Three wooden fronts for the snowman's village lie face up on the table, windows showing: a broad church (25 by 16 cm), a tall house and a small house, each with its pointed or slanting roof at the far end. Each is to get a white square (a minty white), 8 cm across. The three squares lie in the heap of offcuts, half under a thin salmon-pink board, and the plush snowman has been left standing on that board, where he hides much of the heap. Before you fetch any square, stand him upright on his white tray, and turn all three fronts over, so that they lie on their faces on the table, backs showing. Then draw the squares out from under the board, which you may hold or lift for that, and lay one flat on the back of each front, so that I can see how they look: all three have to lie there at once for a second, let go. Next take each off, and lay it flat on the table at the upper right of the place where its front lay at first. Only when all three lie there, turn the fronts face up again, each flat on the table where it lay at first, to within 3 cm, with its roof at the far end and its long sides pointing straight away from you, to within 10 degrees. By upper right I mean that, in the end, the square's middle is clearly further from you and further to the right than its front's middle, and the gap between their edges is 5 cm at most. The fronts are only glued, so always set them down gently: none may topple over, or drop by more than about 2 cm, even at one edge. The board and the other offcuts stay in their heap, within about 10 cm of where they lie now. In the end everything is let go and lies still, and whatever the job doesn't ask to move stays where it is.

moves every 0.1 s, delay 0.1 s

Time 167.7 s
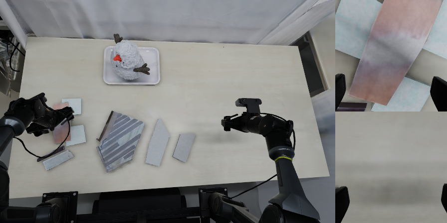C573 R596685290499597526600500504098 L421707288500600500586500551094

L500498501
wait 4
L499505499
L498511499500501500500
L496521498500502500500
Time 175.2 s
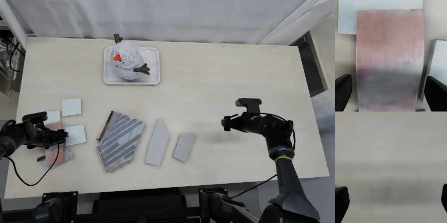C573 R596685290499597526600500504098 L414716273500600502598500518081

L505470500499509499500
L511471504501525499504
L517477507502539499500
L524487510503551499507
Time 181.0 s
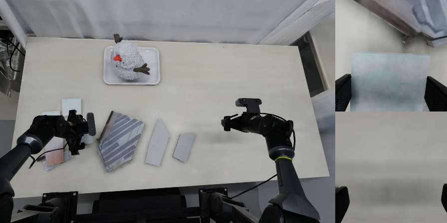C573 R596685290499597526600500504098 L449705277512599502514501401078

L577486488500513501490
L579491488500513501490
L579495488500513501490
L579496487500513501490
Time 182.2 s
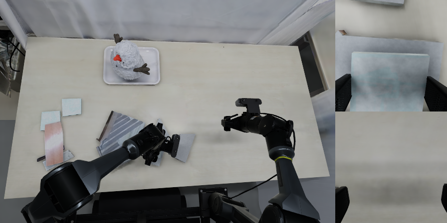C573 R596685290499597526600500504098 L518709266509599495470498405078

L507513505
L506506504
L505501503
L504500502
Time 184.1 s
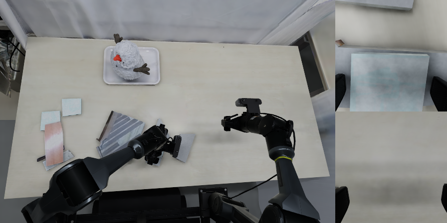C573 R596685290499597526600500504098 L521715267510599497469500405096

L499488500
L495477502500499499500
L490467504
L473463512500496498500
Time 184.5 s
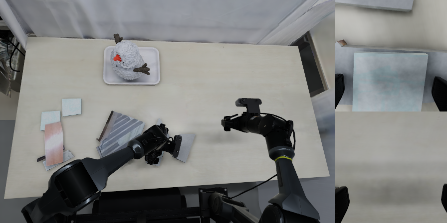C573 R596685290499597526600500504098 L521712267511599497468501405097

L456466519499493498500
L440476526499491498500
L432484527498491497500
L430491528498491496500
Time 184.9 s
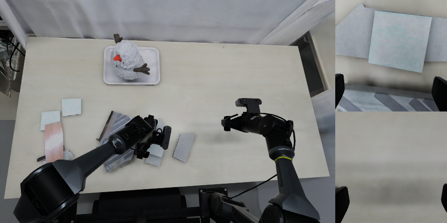C573 R596685290499597526600500504098 L507702274513599499476502403097

L431495529499491495500
L433496530500491494500
L433496530500491494500
L434496530500491494500
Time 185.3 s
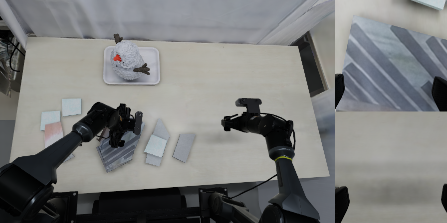C573 R596685290499597526600500504098 L484701284517598498487501401097

L434496530500490494500
L434499529500491495500
L434501528500491495500
L434506527499491495500
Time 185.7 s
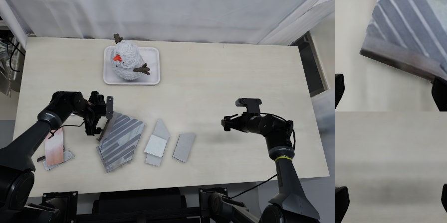C573 R596685290499597526600500504098 L462700295523597503499503400097

L435510527498491494500
L437512526498492494500
L439512525498492494500
L452509519498494495500
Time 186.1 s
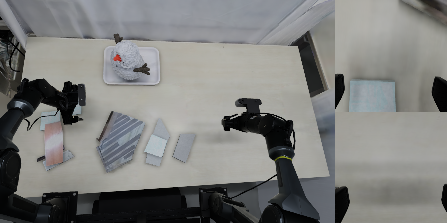C573 R596685290499597526600500504098 L439704306527596506510503401097

L465507513498495496500
L483503504498498497500
L495501499498499497500
L501499496498500497500
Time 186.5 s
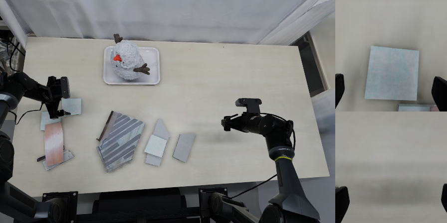C573 R596685290499597526600500504098 L427707311528596507516503401097

L502499496498500497500
L502499497498500497500
L502499497
L501499497
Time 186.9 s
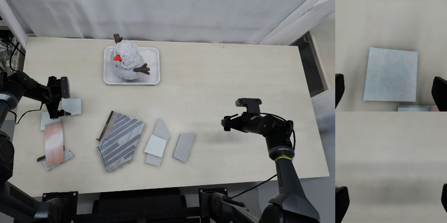C573 R596685290499597526600500504098 L427706311530595506516501401097

hold
hold
hold
hold
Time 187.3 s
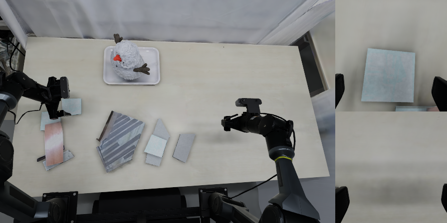C573 R596685290499597526600500504098 L428706310531595505516500401097

hold
L501509500
L503517500
L504529500
L504537500
L502532500
L502524501
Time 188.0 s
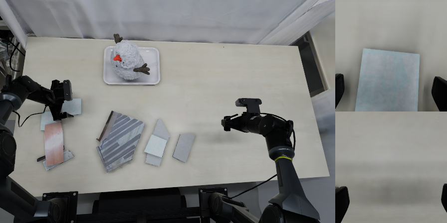C573 R596685290499597526600500504098 L428715310532595505516499401097

L502513501
L502506501
L502503500
L502503499
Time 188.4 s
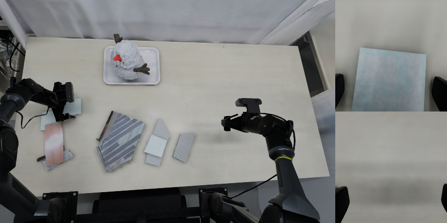C573 R596685290499597526600500504098 L428718310532595505517500401097

L502503499
L502503499501500501488
L502502500501500501488
L501501500500500501494
hold
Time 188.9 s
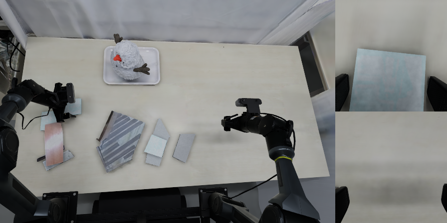C573 R596685290499597526600500504098 L428719310531595505517500401087

hold
hold
L499499501500500500460
L499499501500500500460
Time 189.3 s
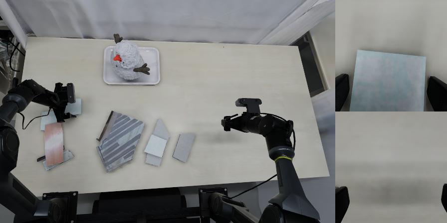C573 R596685290499597526600500504098 L429719310531595505516500401081

L499499500500500500460
L499499500500500500460
L499499501500500500460
hold
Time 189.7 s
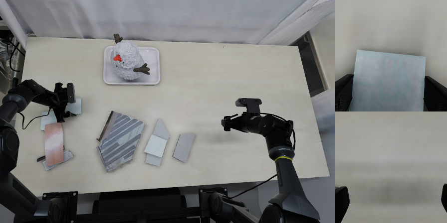C573 R596685290499597526600500504098 L429719310531595506516501401075

hold
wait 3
L500494499
L500488499
L510476495500498500490
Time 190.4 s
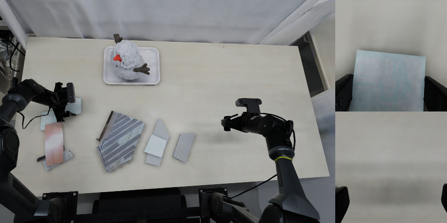C573 R596685290499597526600500504098 L429719310531595505516500401075

L519465493501495500490
L538461486501491500490
L554464478500488499490
L565471473499485499490
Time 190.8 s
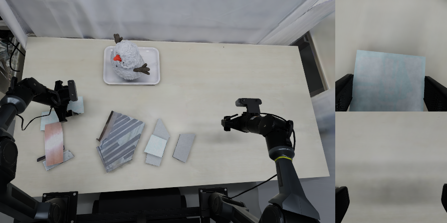C573 R596685290499597526600500504098 L436708308530595507523500403075

L568474474501483499490
L569483475501482499490
L569489476502481499490
L570495475502481499490
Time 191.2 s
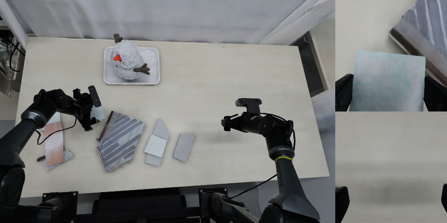C573 R596685290499597526600500504098 L462701297529595511541498409075

L570497475502480499490
L570497476502480499490
L570496476502480499490
L571496476502480498490
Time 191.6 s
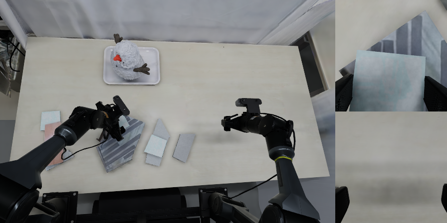C573 R596685290499597526600500504098 L483701289525596515556498417075

L573496478502480498490
L574498479502481498490
L574498477502481498490
L572500475501481498490
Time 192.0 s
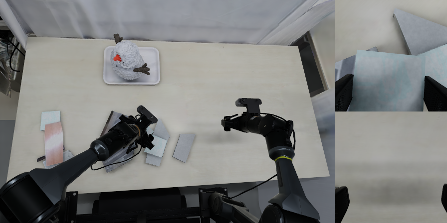C573 R596685290499597526600500504098 L510700280520595522574500433075

L571501474500481499490
L569503474500482499490
L567503473500482499490
L560509476500484499490
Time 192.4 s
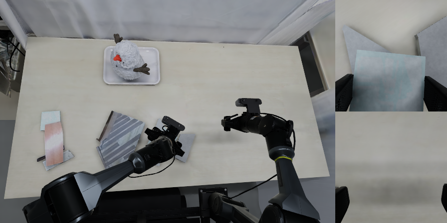C573 R596685290499597526600500504098 L531700272516595526585500448075

L554515478500486500490
L538525485500490500490
L524531490500493500490
L512529496500497500490
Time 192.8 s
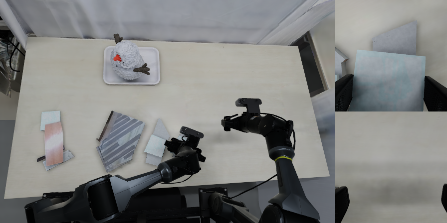C573 R596685290499597526600500504098 L548707266512595527592500461075

L506524499
L506515500
L507509501502501497490
L506505500
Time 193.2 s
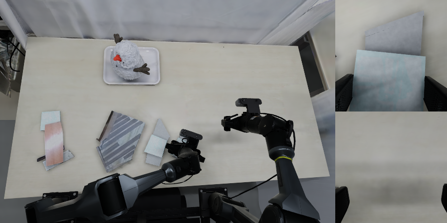C573 R596685290499597526600500504098 L549714265510596527593501464075

L504503499
L504503499
L504502498
L504502498
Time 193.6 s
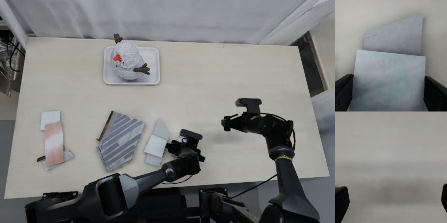C573 R596685290499597526600500504098 L549715266510596528593501464075

L504501498
L503502498
L501501499
hold
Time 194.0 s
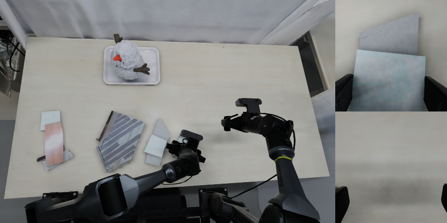C573 R596685290499597526600500504098 L550715265511595528593500463075

hold
hold
L500500500500500500514
L500499499
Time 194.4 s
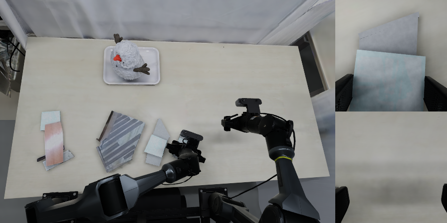C573 R596685290499597526600500504098 L550715265511595529593500463075

L500498499499500500519
L500497500500500500509
L500492500
L500486500
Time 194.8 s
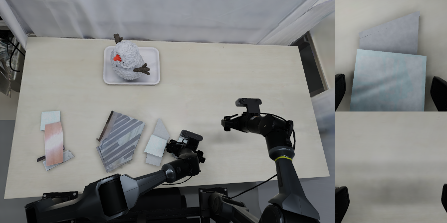C573 R596685290499597526600500504098 L550716265511595529593500463095

L494475501499499500500
L488464503
L468462508498497501500
L450467512496495501500
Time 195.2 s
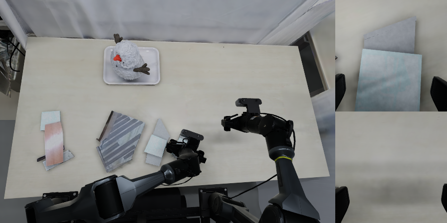C573 R596685290499597526600500504098 L548709265512595529593499463095

L434478518495493502500
L428485521495492501500
L428489521495492499500
L428492520495492499500
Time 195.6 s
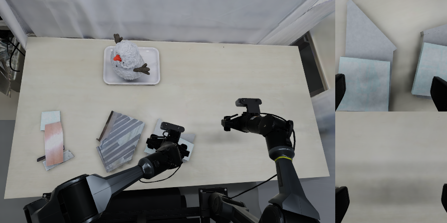C573 R596685290499597526600500504099 L526702270507597524596501471095

L429493520496492499500
L428494520496492499500
L428495520496492499500
L428496520496493499500
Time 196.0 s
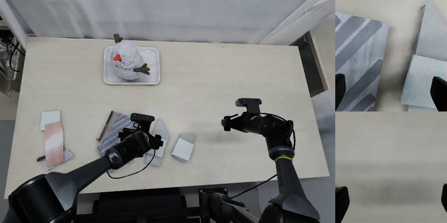C573 R596685290499597526600500504099 L501701276504598520598500481095

L428497520496493499500
L428497520496493499500
L428498519496493499500
L428498519496493499500
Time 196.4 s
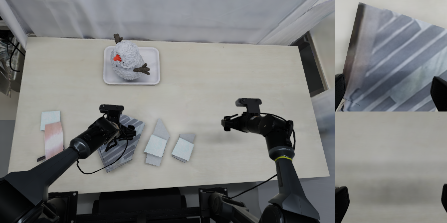C573 R596685290499597526600500504099 L476701282502599515600499491095

L428499519496493499500
L428499519496493500500
L427501517496493500500
L426503516495493500500
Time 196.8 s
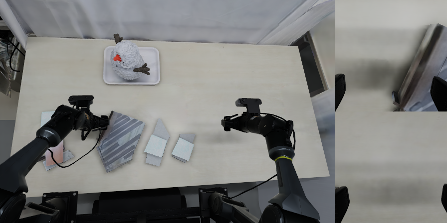C573 R596685290499597526600500504099 L451701289501599511600499501095

L427506516494493500500
L427509517493494500500
L429510517494494500500
L430510516494494500500
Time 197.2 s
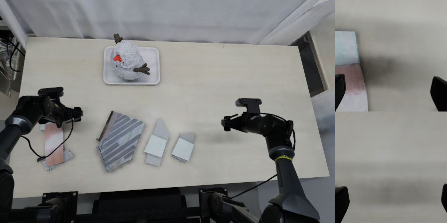C573 R596685290499597526600500504099 L426704295499600506600500510095

L445508512495495499500
L458506509496496499500
L477503504497498499500
L491500501
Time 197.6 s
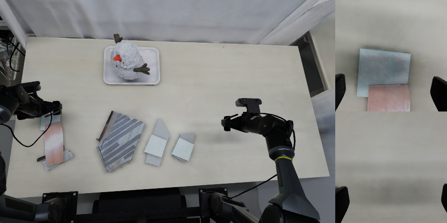C573 R596685290499597526600500504099 L407707299499600502598501517095

L498499500
hold
hold
hold
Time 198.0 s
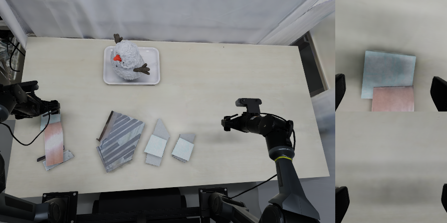C573 R596685290499597526600500504099 L407707299499600502598500517095

hold
hold
hold
hold
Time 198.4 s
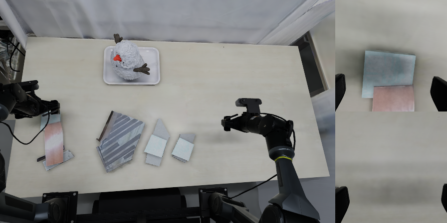C573 R596685290499597526600500504099 L407707299499600501599500516095

hold
L500509499
L500517499
L500529498
L500537498500501500500
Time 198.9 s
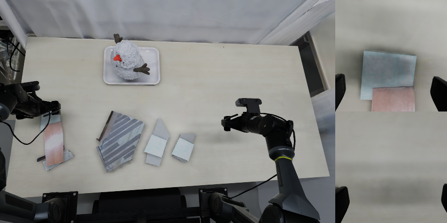C573 R596685290499597526600500504099 L407710299500600500599500516095

L500532499
L500523500
L500511501
L500505500
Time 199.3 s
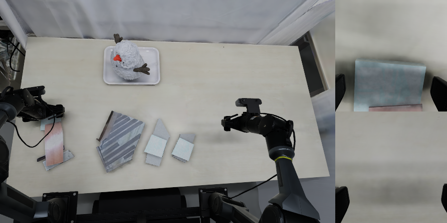C573 R596685290499597526600500504099 L407719298500600499599500515095

L500503500
L500503499
L500502499
L500502499501500500491
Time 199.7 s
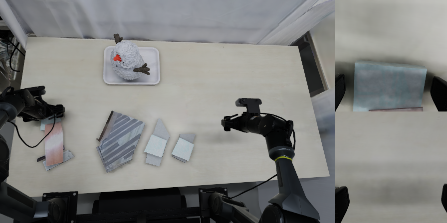C573 R596685290499597526600500504099 L407719298500600499599500515095

L500502499500500500491
L500501500500500500495
hold
hold
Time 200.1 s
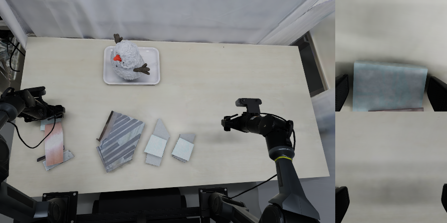C573 R596685290499597526600500504099 L407720298500600500599500515087

hold
L500500500500499500460
L500500500500499500460
L500500500500500500460
L500500500500500500460
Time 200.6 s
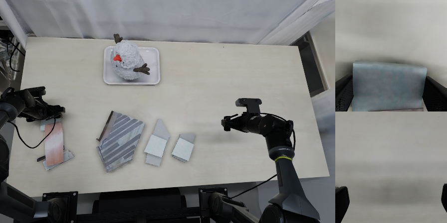C573 R596685290499597526600500504099 L407720298500600500599500515074

L500500500500500500460
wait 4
L499500504
L498500508
L496499517
L495499523
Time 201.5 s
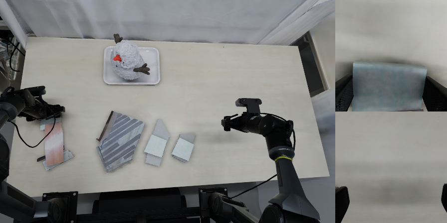C573 R596685290499597526600500504099 L407720299500600500599500515074

L495492524
L496485522
L507472511499502500490
L519463501499503500490
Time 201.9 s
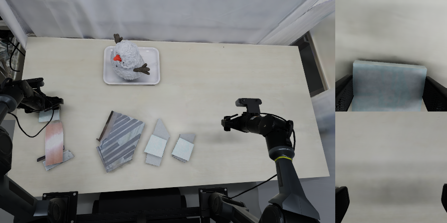C573 R596685290499597526600500504099 L405718307500600501599500515074

L540462488499507500490
L556463481500510500490
L568472473500512500490
L572480469499513500490
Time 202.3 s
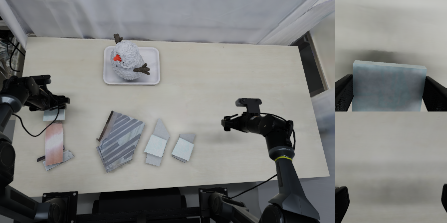C573 R596685290499597526600500504099 L417708304501600501600499507074

L573484469500512500490
L573484470500512500490
L573486470501512500490
L572487470501512500490
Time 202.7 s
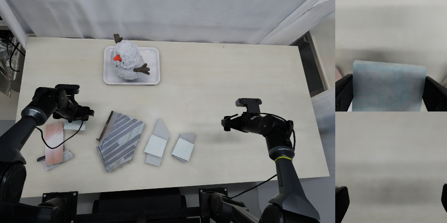C573 R596685290499597526600500504099 L442703294501600499600499492074

L572490470501512500490
L572493470501512500490
L569497471501512500490
L566500473501511500490
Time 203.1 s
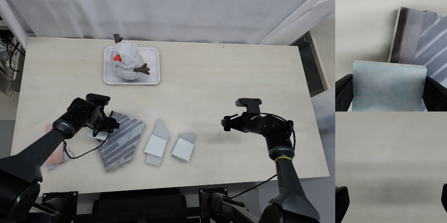C573 R596685290499597526600500504099 L466702285501600499597499477074

L549510482501508500490
L534519488500505500490
L517522496
L509521501
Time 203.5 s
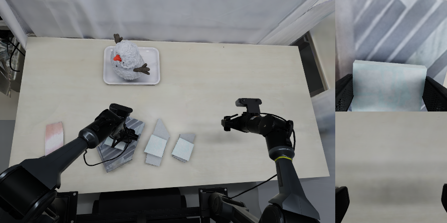C573 R596685290499597526600500504099 L482706278500600499595499468074

L505515501
L503511499
L502506498
L502502498
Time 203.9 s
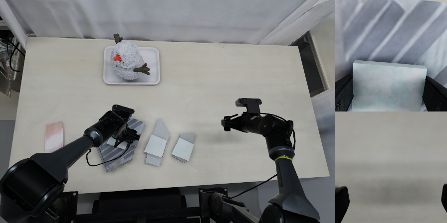C573 R596685290499597526600500504099 L482711279500600499595499468074

L502501498
L502500498
L502500498
L502500498
L502500498
hold
